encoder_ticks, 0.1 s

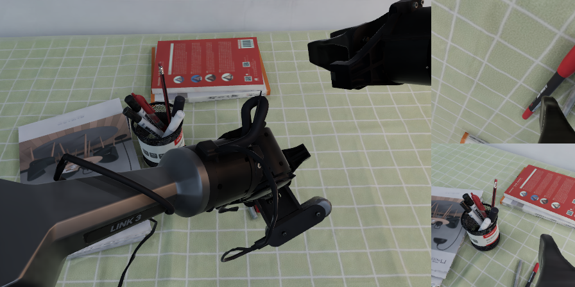R joints 27 69 -67 23 30 -22, 328 -72 328, 68 55 -48, 59 -80 -9, 25. L joints -53 109 -79 24 42 84, 321 -21 79, 43 -13 -89, -38 87 -31, 22. Camera 21 32 558, 62 3 -78, 2 -100 -3
2359,2835,1281,2315,2388,1799,25,1444,3291,1152,2324,2531,3006,22

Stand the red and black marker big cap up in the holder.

2359,2835,1281,2315,2388,1799,25,1427,3341,1090,2347,2603,3078,22
